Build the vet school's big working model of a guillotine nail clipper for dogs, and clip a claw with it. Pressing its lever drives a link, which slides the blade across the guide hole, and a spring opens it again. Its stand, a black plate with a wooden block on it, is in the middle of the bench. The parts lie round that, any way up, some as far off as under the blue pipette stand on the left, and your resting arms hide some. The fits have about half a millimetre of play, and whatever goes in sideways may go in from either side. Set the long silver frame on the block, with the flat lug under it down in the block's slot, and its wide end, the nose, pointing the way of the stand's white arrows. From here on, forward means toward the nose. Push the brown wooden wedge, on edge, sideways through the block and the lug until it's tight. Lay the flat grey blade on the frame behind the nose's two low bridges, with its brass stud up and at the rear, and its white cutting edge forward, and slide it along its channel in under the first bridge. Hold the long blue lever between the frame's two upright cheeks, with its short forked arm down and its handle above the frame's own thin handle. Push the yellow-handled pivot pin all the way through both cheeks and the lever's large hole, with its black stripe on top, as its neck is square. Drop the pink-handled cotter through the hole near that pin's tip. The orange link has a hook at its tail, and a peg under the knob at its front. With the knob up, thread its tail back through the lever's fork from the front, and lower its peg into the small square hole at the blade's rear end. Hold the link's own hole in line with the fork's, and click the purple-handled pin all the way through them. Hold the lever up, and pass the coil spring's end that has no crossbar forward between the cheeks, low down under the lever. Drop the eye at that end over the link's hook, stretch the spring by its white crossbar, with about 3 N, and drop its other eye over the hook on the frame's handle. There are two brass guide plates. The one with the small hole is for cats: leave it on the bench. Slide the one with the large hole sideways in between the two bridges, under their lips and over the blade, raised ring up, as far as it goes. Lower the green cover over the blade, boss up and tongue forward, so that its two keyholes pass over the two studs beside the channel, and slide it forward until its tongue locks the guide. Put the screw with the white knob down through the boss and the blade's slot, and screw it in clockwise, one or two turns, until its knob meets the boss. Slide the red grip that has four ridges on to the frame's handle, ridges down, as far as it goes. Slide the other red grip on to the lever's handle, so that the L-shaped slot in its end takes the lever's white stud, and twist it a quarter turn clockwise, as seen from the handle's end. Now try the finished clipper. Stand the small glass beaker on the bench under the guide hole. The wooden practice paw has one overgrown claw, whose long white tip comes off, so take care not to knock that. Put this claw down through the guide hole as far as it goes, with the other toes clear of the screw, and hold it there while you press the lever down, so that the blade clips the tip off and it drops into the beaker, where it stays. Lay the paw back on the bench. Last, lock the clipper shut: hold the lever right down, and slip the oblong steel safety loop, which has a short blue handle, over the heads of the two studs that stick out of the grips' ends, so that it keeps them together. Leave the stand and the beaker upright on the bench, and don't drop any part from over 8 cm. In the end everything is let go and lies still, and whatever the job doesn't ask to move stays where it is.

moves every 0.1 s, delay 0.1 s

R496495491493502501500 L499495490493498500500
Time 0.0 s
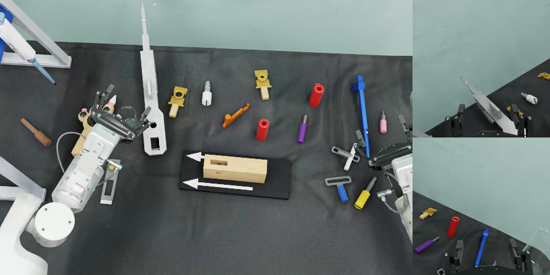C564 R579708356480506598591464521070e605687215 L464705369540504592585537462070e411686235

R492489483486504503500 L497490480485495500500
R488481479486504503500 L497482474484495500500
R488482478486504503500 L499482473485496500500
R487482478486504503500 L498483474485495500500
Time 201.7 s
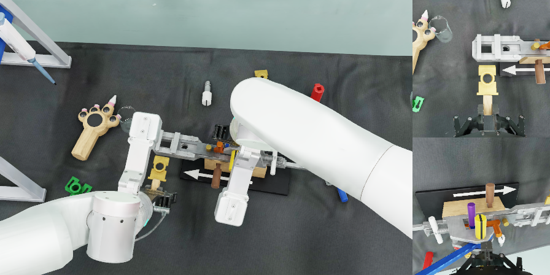C564 R511709348489595531403484516000e576628277 L476721331510585551598500482014e401641265

R500502499 L501501502
R500502499
R500502499
R500502499
R500502499
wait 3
L501499501500500499509
L502499502499500499500
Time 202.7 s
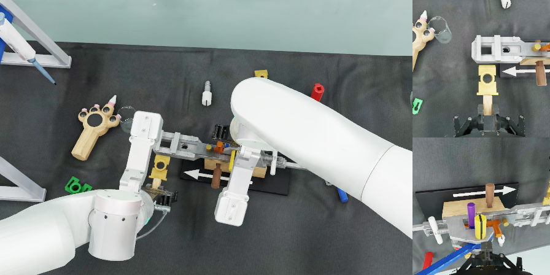C564 R511709348489595530403484516000e576628277 L476721331510585551598500482014e402641266

L501499503
L501498504
L501498504
L501499503
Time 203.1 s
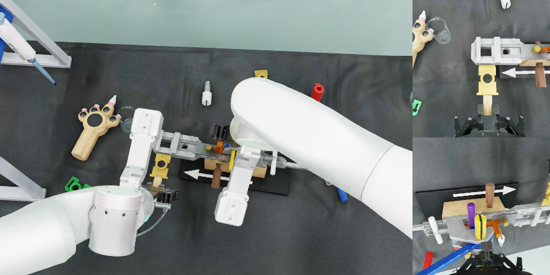C564 R511709348489595530403484516000e576628277 L476721332510586550598499482014e402641266

L501499503
L501499503
L501498503
L502498503
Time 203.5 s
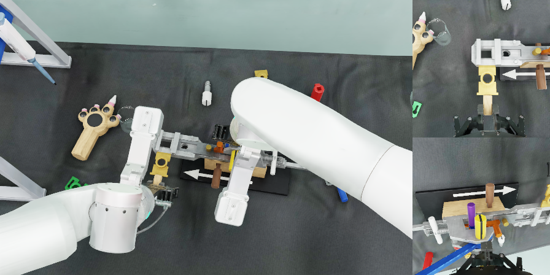C564 R511709348489595530403484516000e576628277 L476722333510586550598499482014e403641267

L502498504
L501498504
L501498504
L501498505
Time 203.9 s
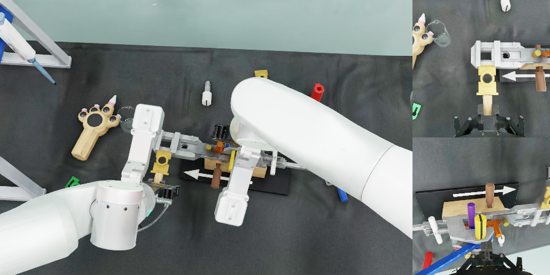C564 R511709348489595530403484516000e576628277 L477721334510586550598499482014e403641267

L502499507
L502499508
L501498505
R500502499 L501498505
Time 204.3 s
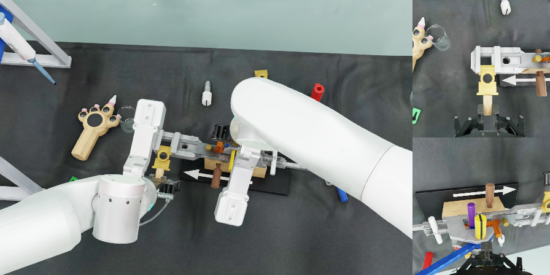C564 R511709348489595530403484516000e576628277 L477721336510586550598499482014e404641268

L502499507
R500502499 L502498508
L502498508
R500502499 L501498506
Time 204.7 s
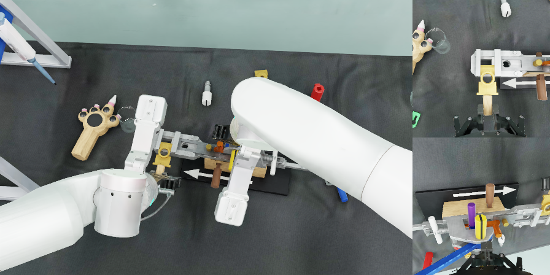C564 R511709348489595531403484516000e576628277 L477722338510586550598499482014e405642269

R500502498 L501498504
R500502498 L501498504
R499502498 L500498504
R499502498 L500498503
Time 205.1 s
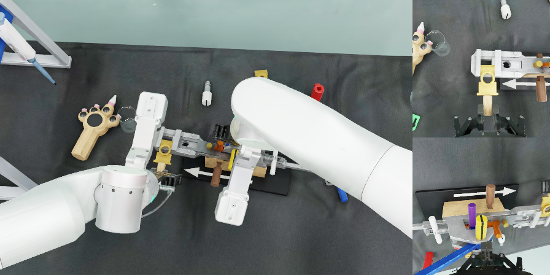C564 R511709348489595531403484516000e576628277 L478722339510586550598499481014e406642270

R499502498 L500498503
R499502498 L500498503
R499502498 L501498502
R499502498 L502498502
R499502498 L502498502
R499502498 L502498502
R499502498 L500500500
R499502498
R499502498
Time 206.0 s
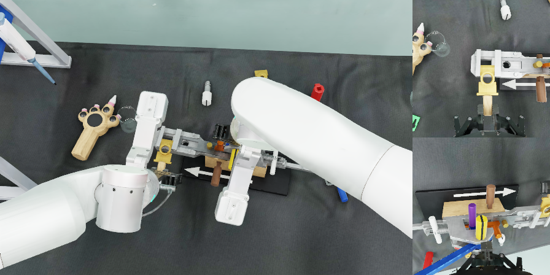C564 R511709348489595531403484516000e576628277 L478722339510586550598499482014e406642270

R499502498
R499502498
R499502498 L499500500499501500500
R499503498 L499499500498502500500
R499504498 L498499500498503500500
R499504498 L498499500498503500500
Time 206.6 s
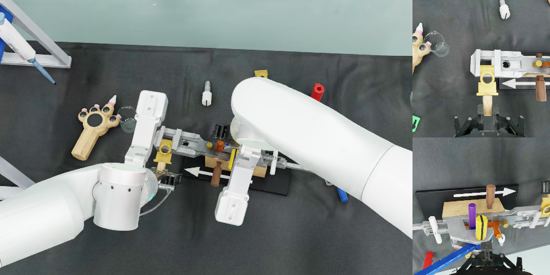C564 R511709348489595531403484516000e576628277 L478721339512587549598499479014e406641269

R499504498
R499504498
R499504498
R499504498
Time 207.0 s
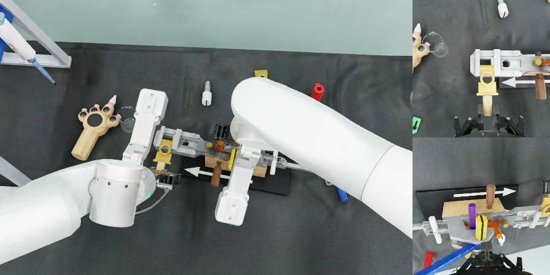C564 R511709348489595531403484516000e576628277 L477721339512587548597499478014e405641269

R499504498
R499504498
R499504498
R499504498
R499504498 L500500501
R499504498 L500500502
R499504498 L500500502
R499504498 L501500503
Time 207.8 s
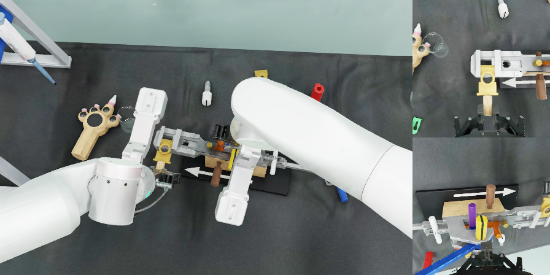C564 R511709348489595531403484516000e576628277 L477721340512587547597498478014e405641269

R499504498 L501500503
R499504498 L501499503
R499504498 L501499502
R499504498 L501499503
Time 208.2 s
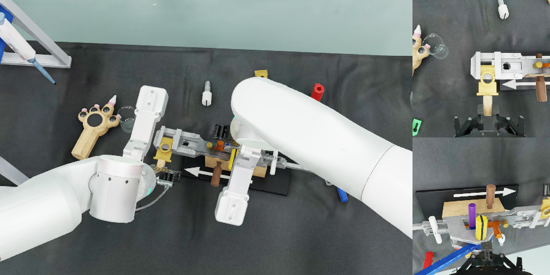C564 R511709348489595531403484516000e576628277 L477721341512587547597499478014e406641270

R499504498 L501500503
R499504498 L501500504
R499504498 L501499503
R499504498 L500500500
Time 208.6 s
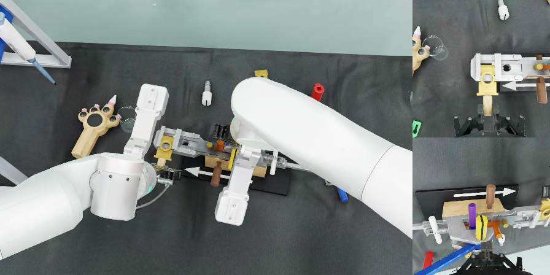C564 R511709349489595531403484516000e576628277 L478721341512587547597499478014e406641270

R499504498
R499504498
R499504498
R499504498
R499504498 L500500501
R500504497 L501500502499500499500
R500504497 L501500502
R499504497 L501500502
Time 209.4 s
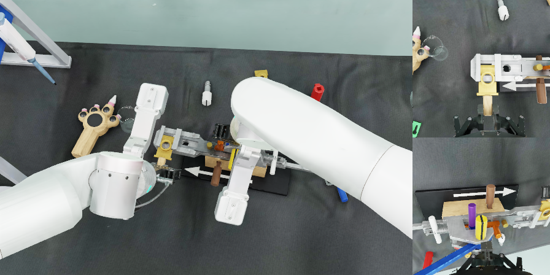C564 R511709349489594531403483516000e575628277 L478721342513587547597498478014e406641270

R499504497 L500499502
R500504497
R500504497
R499504497 L500499502
R499504497 L501499502
R500504497 L500500500
R500504497
R499504497
R499504497
R500504497 L500500500499499500500
R500504497
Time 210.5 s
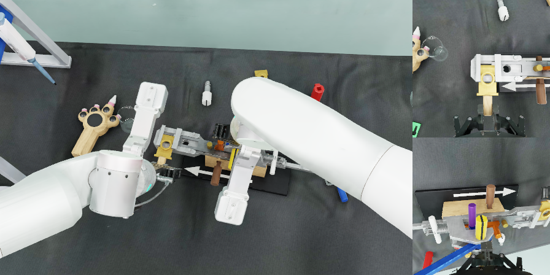C564 R511709349489594531403483516000e576628277 L478721342513588547598497478014e406641270

R499504497
R499504497 L500500501
R500504497
R500504497 L500500502
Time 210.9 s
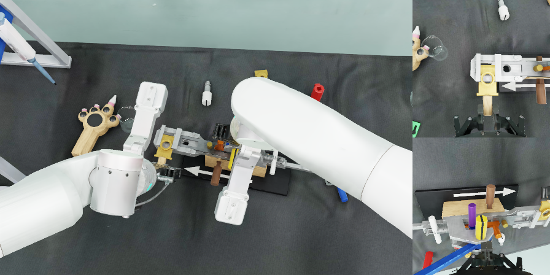C564 R511709349489594531403483516000e576628277 L478721342513588546598497478014e407641270

R499504497 L500500502
R499504497 L500500500
R500504497
R500504497
R499504497
R499504497
R500504497 L499500499498500499500
R500504497
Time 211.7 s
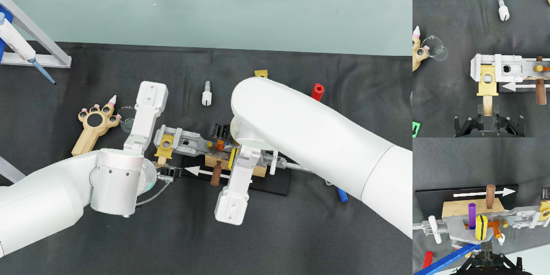C564 R511709349489594531403483516000e576628277 L478721342513588545598497478014e407641271

R499504497
R499504497
R500504497
R500504497
R499504497
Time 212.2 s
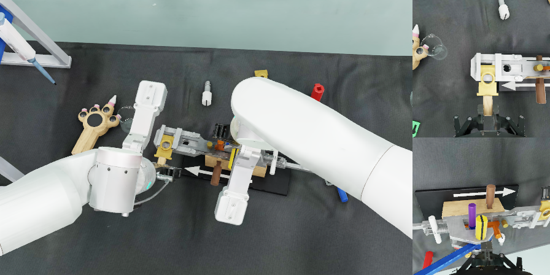C564 R511709349489594531403483516000e576628277 L478721342513588545598496478014e407640271

R499504497
R500504497
R500504497
R499504497
R499504497 L500500501
R500504497
R500504497 L500500502
R499504497 L500500502
R499504497 L500500500
R500504497
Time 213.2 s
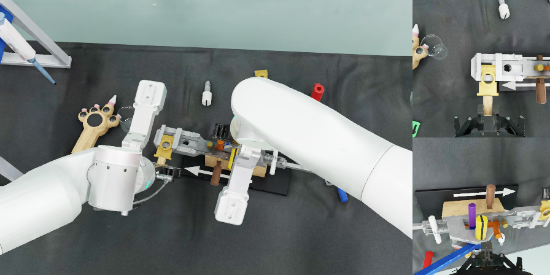C564 R511709349489594531403483516000e576628277 L478721342513589544598496478014e407640271

R500504497
R499504497
R499504497 L500499500499500500500
R500504497 L500499499498500500500
R500504497
R499504497
R499504497
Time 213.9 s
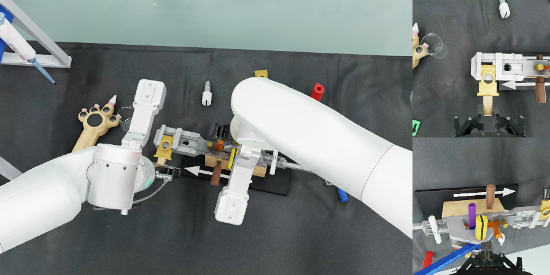C564 R511709349489594531403483516000e576628277 L477721342513589543598496479014e407640271

R500504497
R500504497
R499504497
R499504497
R500504497
R500504497
R499504497
R499504497 L500500500500501502500
R500504497 L500500500501502505500
R500504497 L500500500501502504500
